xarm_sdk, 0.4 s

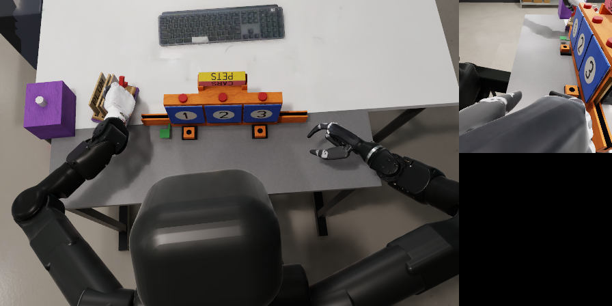R 389 -238 167, -7 89 -45, 100 8 0, 35, tips -22 88 168, -23 142 175, -27 102 120, -46 104 116, -64 103 111. L 547 310 95, 32 55 -77, 87 -49 1, 35, tips -6 89 165, -5 143 176, 7 100 122, 26 105 118, 44 108 116. Camera 55 -34 1146, 31 1 -95, -2 -100 -2
right.set_servo_cartesian([389.4, -237.6, 167.3, 179.6, -63.1, 94.9])
right.set_gripper_position(310)
right.move_thumb(-21.9, 88.2, 167.8)
right.move_index(-23.2, 141.6, 175.2)
right.move_middle(-26.9, 101.7, 120.2)
right.move_ring(-45.6, 103.9, 115.9)
right.move_little(-63.9, 102.6, 111.2)
left.set_servo_cartesian([546.8, 309.7, 94.9, 178.9, -39.6, 61.5])
left.set_gripper_position(319)
left.move_thumb(-5.8, 88.6, 165.3)
left.move_index(-5.1, 143.0, 175.8)
left.move_middle(6.6, 99.6, 121.9)
left.move_ring(25.7, 105.2, 117.9)
left.move_little(44.3, 108.3, 115.5)

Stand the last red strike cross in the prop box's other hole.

right.set_servo_cartesian([390.1, -236.6, 169.2, 179.9, -62.9, 94.5])
right.set_gripper_position(350)
right.move_thumb(-21.9, 89.0, 167.5)
right.move_index(-23.2, 141.5, 175.2)
right.move_ring(-45.5, 103.9, 115.8)
right.move_little(-63.9, 102.6, 111.1)
left.set_servo_cartesian([540.9, 298.3, 104.2, 178.7, -39.8, 61.6])
left.set_gripper_position(375)
left.move_thumb(-5.7, 89.2, 165.1)
left.move_index(-5.1, 143.2, 175.8)
left.move_middle(6.6, 99.6, 121.8)
